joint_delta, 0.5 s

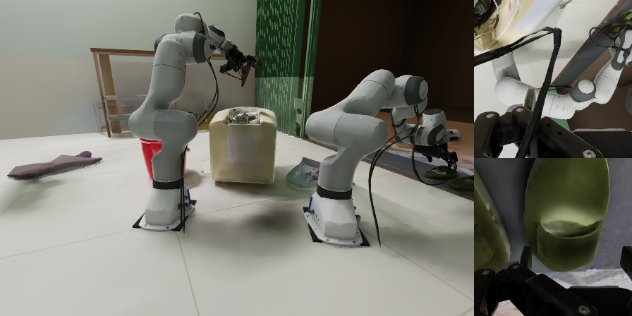R joints -45 57 -12 -77 6 164 12, 502 -1005 60, 24 -48 -85, 90 44 0, 88. L joints -10 20 4 -66 -53 68 126, 534 24 532, -40 -70 -59, 69 -66 31, 88. Camera -761 -46 485, 94 11 -32, 12 -99 0

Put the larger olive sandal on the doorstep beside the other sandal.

R542337471335491497501500 L500500500500500500500499
